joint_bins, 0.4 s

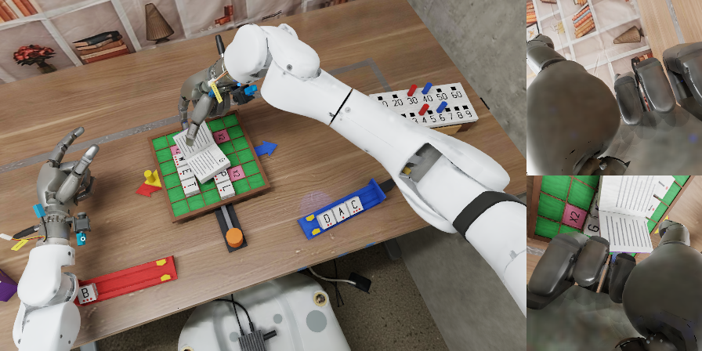R joints -5 -24 -50 -78 -18 -28 57, 612 9 136, -44 30 -85, -88 3 47, 50, tips -68 -134 232, -64 -196 233, -30 -138 133, -6 -138 135, 8 -150 123. L joints 49 30 22 -74 -38 -17 -1, 646 203 150, 39 -92 9, 82 31 -48, 94, tips -80 113 220, -84 227 218, -35 150 122, -17 156 123, 5 158 114. Camera 173 11 783, 41 -15 -90, -35 -94 0

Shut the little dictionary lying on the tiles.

103 100 137 67 127 102 135 132 128 128 128 128 128 128 128 128 128 128 128 128 128 128 128 128 128 128 128 128 128 128 255 128 128 128 128 128 128 128 128 128 128 128 128 128 128 128
